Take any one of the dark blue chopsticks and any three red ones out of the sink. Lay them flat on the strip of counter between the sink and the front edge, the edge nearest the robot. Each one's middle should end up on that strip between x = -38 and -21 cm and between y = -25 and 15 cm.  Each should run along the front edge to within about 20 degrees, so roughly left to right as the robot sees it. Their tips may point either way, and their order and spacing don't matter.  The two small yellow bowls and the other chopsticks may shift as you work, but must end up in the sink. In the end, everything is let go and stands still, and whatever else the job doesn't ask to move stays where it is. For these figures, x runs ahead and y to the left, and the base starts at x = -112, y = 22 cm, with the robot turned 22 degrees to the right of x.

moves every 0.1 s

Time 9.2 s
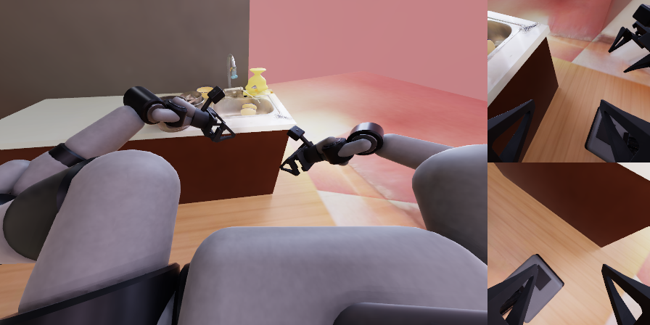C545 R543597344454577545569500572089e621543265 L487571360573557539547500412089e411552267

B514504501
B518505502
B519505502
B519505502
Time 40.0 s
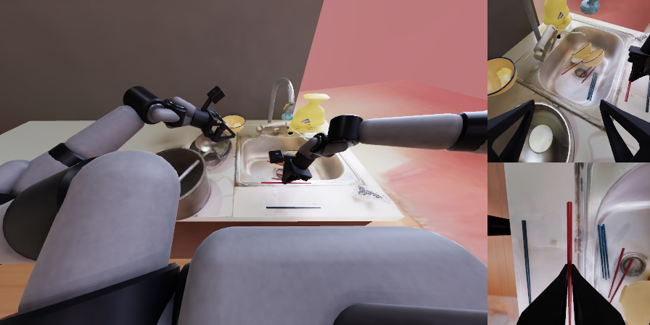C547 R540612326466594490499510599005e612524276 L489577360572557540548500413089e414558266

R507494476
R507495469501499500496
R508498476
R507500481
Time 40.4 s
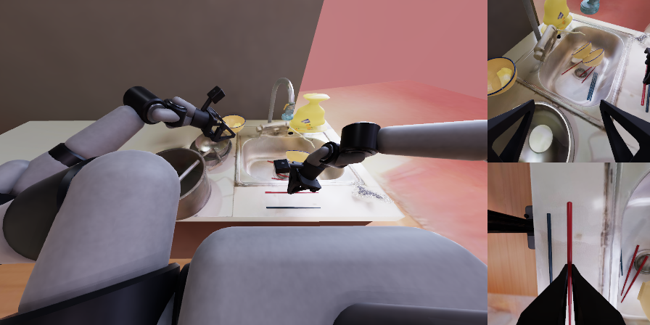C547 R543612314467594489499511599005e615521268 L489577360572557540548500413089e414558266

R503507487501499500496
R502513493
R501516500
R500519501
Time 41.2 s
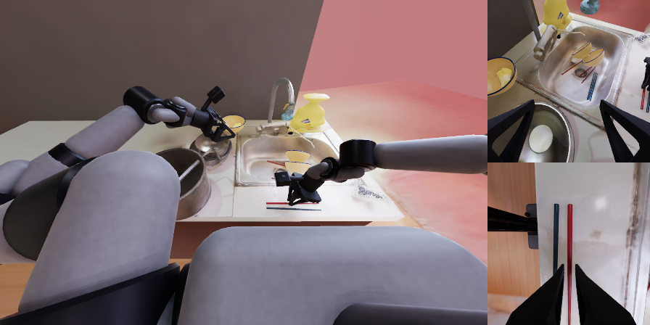C547 R544619309467594488498511599015e615523269 L489577360572557540548500413089e414558266

R500498505
R500498505
R500493504
R500488503
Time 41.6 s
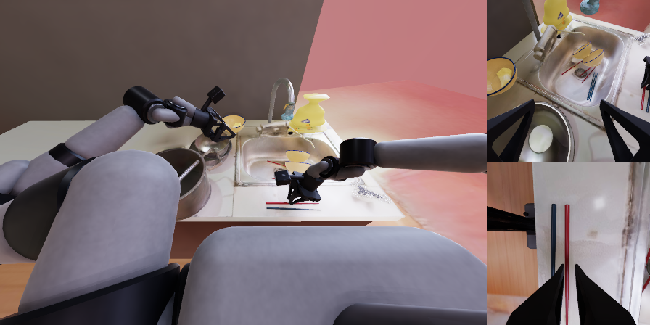C547 R544618311467594490497510599015e615522268 L489577360572557540548500413089e414558266

R500479502
R499473499
R500481500
R502494499
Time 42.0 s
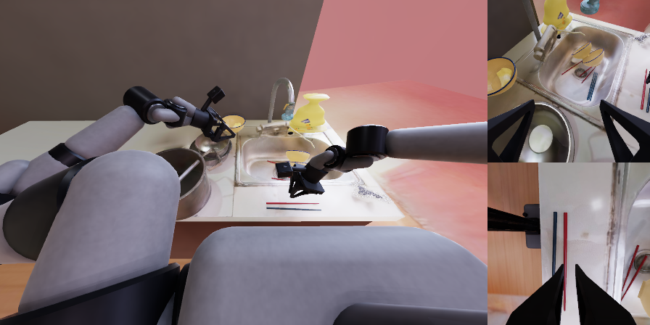C547 R543610312467594491497508600015e615518265 L489577360572557540548500413089e414558266

R502500497
R501500497
R501500497
R501500497
R500500497
R500500498
hold
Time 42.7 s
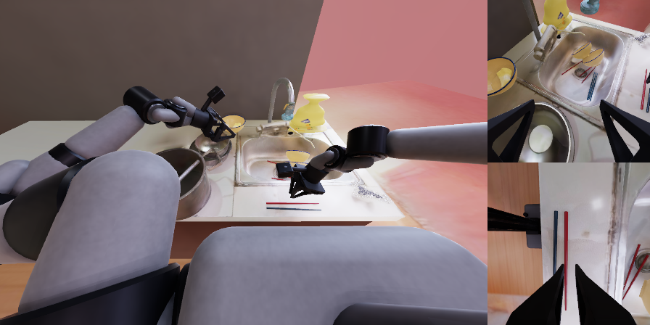C547 R544611311467594491497509600015e615518266 L489577360572557540548500413089e414558266

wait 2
R499500512501502499500
R498500525502503499500
R497500537504503498500
R497500540505504498500
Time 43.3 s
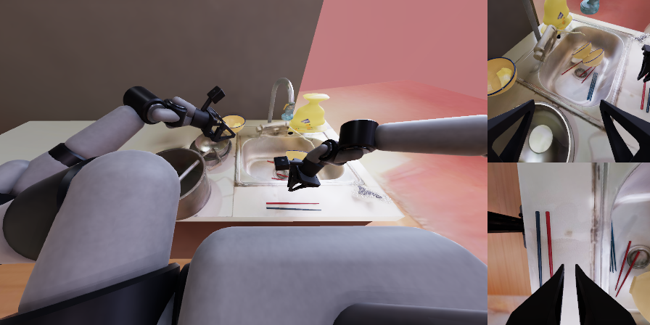C547 R544611320468595494502507600015e613521271 L489577360572557540548500413089e414558266

R496501537504504498500
R496503537504504498500
R495506538504504498500
R495507538504504497500
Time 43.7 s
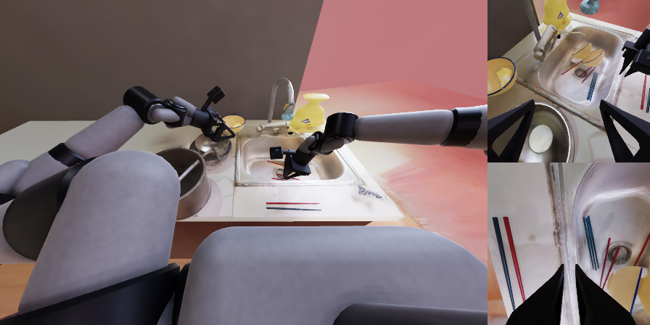C547 R543613335472596500509503600015e610525280 L489577360572557540548500413089e414558266

R494509537504504497500
R494511536505504498500
R495513536505504498500
R496516535504504497500
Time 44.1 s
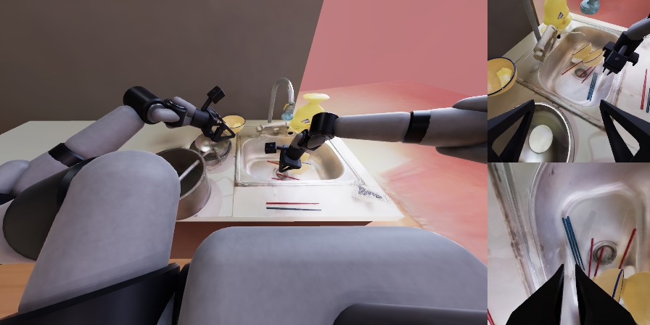C547 R542619348475597506515498599015e605531288 L489577360572557540548500413089e414558266

R495518535504504497500
R493518533504504498500
R494519532504504498500
R495520533504503498500
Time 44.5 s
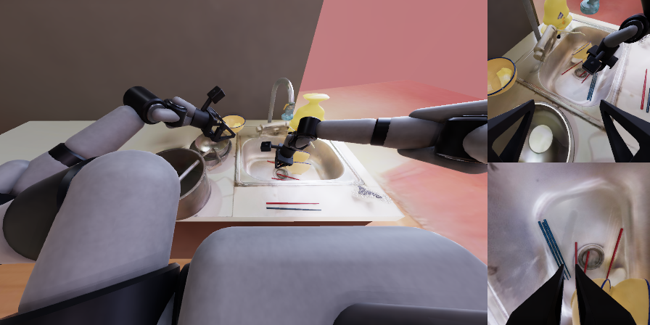C547 R541627361479597511521493597015e598539296 L489577360572557540548500413089e414558266

R494520533504503498500
R493520532504503498500
R491519531504503498500
R491519532504503498500
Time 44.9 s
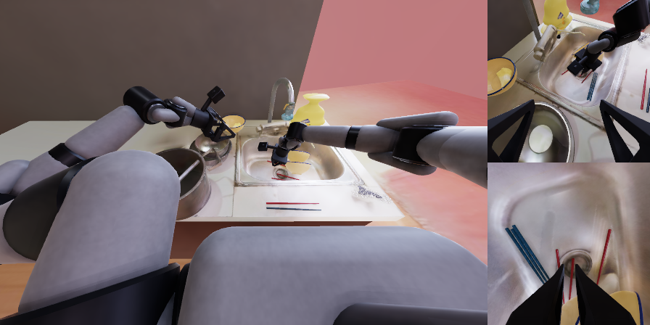C547 R541636373485598516527488596015e589548302 L489577360572557540548500413089e414558266

R492519532504503498500
R492519532503503499500
R492517529503503499500
R496515529501503499500
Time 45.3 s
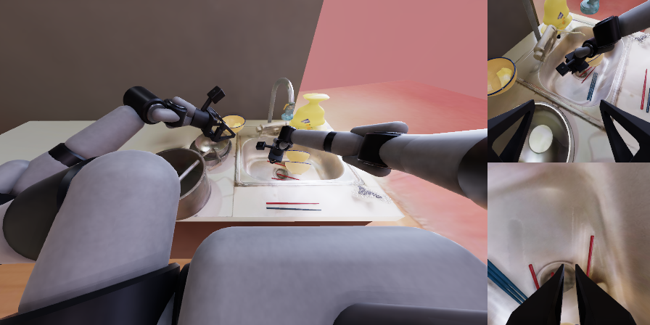C547 R541645385489597521532484593015e578555306 L489577360572557540548500413089e414558266

R498513527
R499509524500501501500e470510508
R496504513
R497504508499500501500
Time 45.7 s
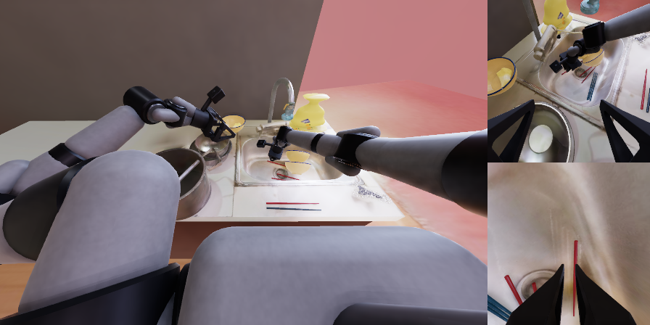C547 R543648393490597520535484592015e568558309 L489577360572557540548500412089e414558266

R501505510499501501500
R503503512
R499503508499500501500
R494501504
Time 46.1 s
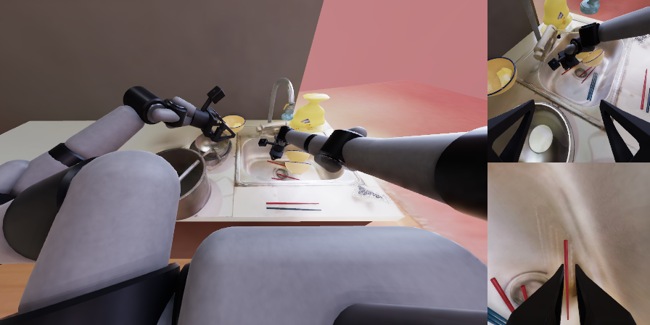C547 R546650397490598519537486592015e561558310 L489577360572557540548500413089e414558266

R493503500
R494506500
R498507500
R498508499
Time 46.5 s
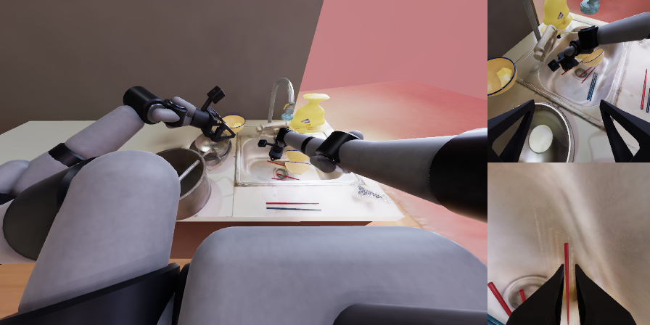C547 R545652397490598519537486592015e560560310 L489577360572557540548500413089e414558266

R497508500
R496504500
R494501500
R494497502
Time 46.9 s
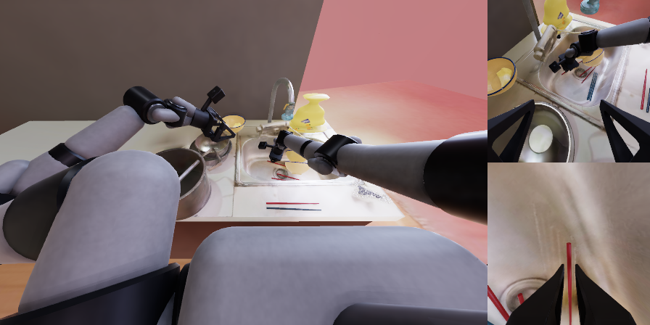C547 R546654396490598518537487592015e560562310 L489577360572557540548500413089e414558266

R495497502
R495497502
R495497502
R497497502
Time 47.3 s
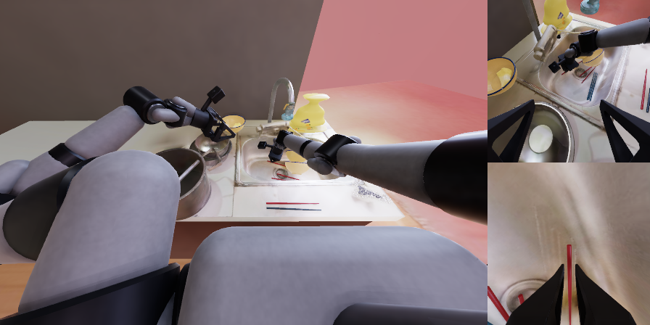C547 R545654397490598518537487592015e560562310 L489577360572557540548500413089e414558266

R498498501
hold
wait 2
R500502501
R499504502
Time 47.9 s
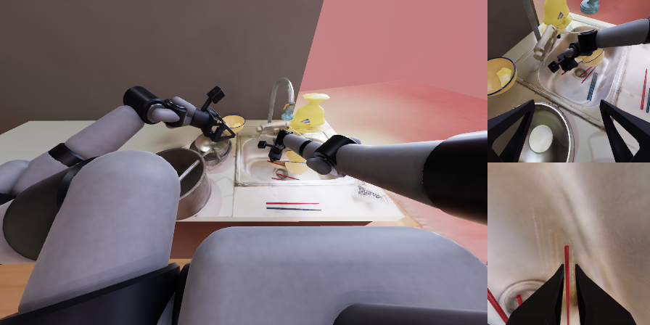C547 R545654398490598520537485592015e559563310 L489577360572557540548500413089e414558266

R497506500
R497509497
R498508498
R499506498499499501495
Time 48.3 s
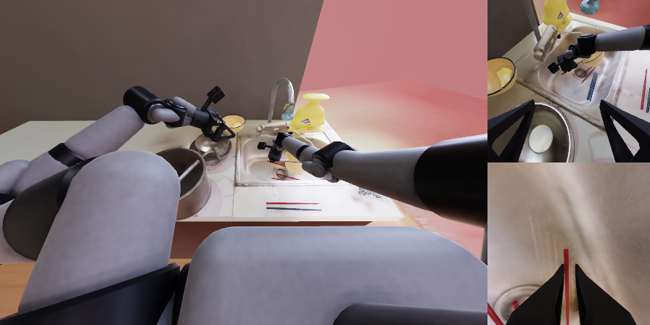C547 R545656398490598519536486592014e559567309 L489577360572557540548500413089e414558266

R498504498499499501495
R499502499
hold
hold
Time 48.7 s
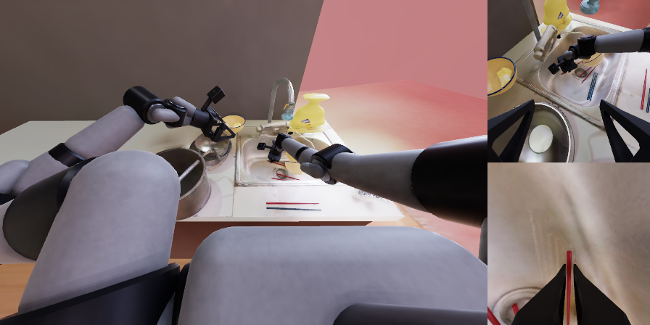C547 R544657398489598519536486592010e559569309 L489577360572557540548500413089e414558266

hold
R500500499500500500490
R500500499500500500490
R501500499500500500495
